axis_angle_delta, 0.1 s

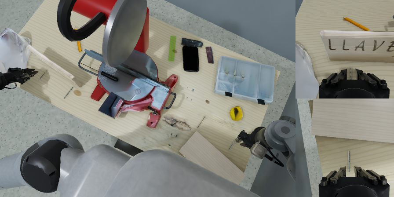R 350 -316 71, -1 0 -100, 17 99 0, 23. L 230 713 72, 67 -7 -74, -10 -99 0, 23. Camera 100 19 1022, 25 13 -96, 44 -90 0

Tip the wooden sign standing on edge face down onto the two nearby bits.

right position: 0.2 0.0 1.1; rotation: 0.15 -0.90 0.41 0.3; gripper: 2.4
left position: 0.1 0.0 1.0; rotation: 0.72 -0.30 -0.63 0.3; gripper: 2.4
